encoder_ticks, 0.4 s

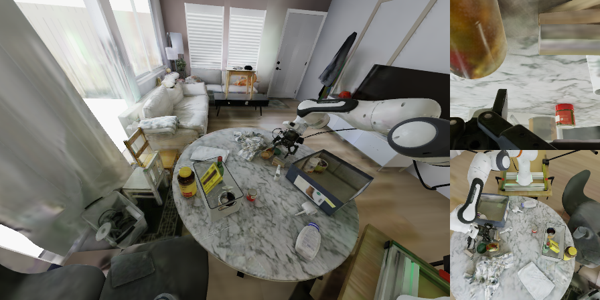R joints -41 63 19 -55 20 94 -128, 656 -217 87, -2 69 -72, -100 -3 0, 88. Camera 381 449 609, 60 -50 -63, -61 -79 5
1577,2766,2266,1417,2279,3112,597,88

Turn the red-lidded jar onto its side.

1605,2650,2282,1260,2293,3187,630,70
